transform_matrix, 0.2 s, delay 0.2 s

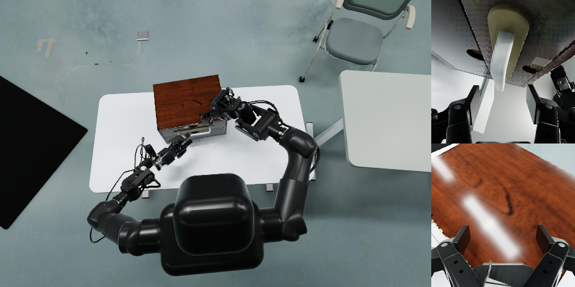R 526 -12 229, 50 57 -65, 75 -67 -1, 87. L 409 82 152, 61 -78 -13, 25 3 97, 55. Camera 29 -26 1193, 31 -2 -95, -9 -100 -1
right matrix: 0.438 0.745 0.503 0.526 0.481 -0.667 0.569 -0.012 0.759 -0.008 -0.651 0.229; gripper: 0.087
left matrix: 0.748 0.252 0.613 0.409 0.627 0.034 -0.778 0.082 -0.217 0.967 -0.133 0.152; gripper: 0.055

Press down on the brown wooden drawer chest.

right matrix: 0.431 0.743 0.512 0.507 0.479 -0.669 0.569 -0.038 0.765 0.000 -0.644 0.272
left matrix: 0.747 0.258 0.613 0.367 0.630 0.020 -0.776 0.117 -0.213 0.966 -0.147 0.154; gripper: 0.087
